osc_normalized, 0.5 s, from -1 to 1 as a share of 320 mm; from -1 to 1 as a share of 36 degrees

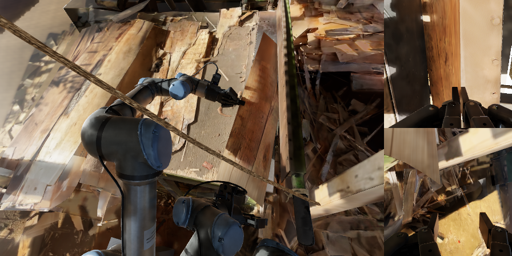R 260 -242 116, 17 -74 -65, -18 -68 72, 50. L 720 -136 161, -12 -97 -23, -1 -23 97, 4. Camera 161 -121 861, 48 22 -85, 23 -97 -12

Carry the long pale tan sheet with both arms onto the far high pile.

[0.057, 0.010, -0.040, -0.251, -0.139, 0.206, -0.14, 0.036, -0.001, 0.005, 0.007, 0.004, 0.019, 1.00]
